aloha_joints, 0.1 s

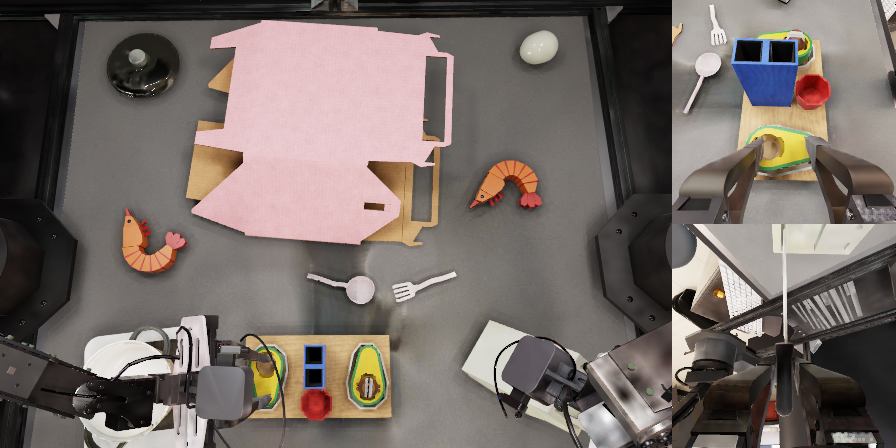R joints 27 -6 20 31 97 58, -210 -296 214, -33 -52 -79, 85 -53 0, 11. L joints -33 3 44 71 23 -95, -145 92 64, 0 -65 -76, -100 -2 1, 36. Camera -107 -8 698, 24 1 -97, -1 -100 -1
[-0.574, 0.050, 0.773, 1.238, 0.402, -1.657, 0.70, 0.477, -0.097, 0.349, 0.536, 1.691, 1.013, 0.21]

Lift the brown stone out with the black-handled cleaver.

[-0.581, 0.061, 0.793, 1.293, 0.399, -1.702, 0.70, 0.502, -0.104, 0.259, 0.530, 1.759, 1.011, 0.00]
